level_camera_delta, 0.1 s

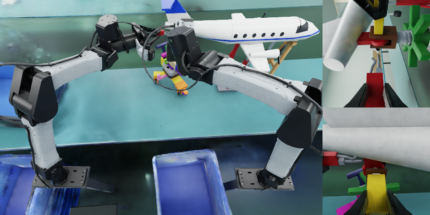R 62 429 521, -6 34 94, 100 3 5, 20. L -20 426 572, 91 3 42, -3 100 -1, 17. Camera 714, -1 87 49, 100 1 0

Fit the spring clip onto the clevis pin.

R500500500500500500497 L501498502501499500485
